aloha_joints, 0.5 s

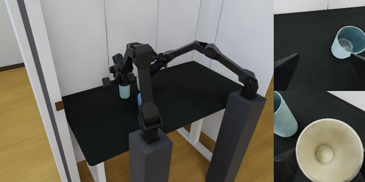R joints 38 151 118 -19 0 1, 503 64 92, 49 39 -78, 61 -79 -1, 72. L joints -7 109 57 2 0 0, 454 273 140, 64 -8 -77, -12 -99 0, 86. Camera -555 718 799, 73 -42 -54, -50 -87 0
[-0.126, 1.908, 0.992, 0.039, -0.004, -0.003, 1.00, 0.666, 2.628, 2.063, -0.325, 0.001, 0.013, 0.84]

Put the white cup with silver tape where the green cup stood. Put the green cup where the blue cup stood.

[-0.126, 1.908, 0.992, 0.039, -0.004, -0.003, 1.00, 0.664, 2.646, 2.051, -0.296, -0.006, 0.004, 1.00]
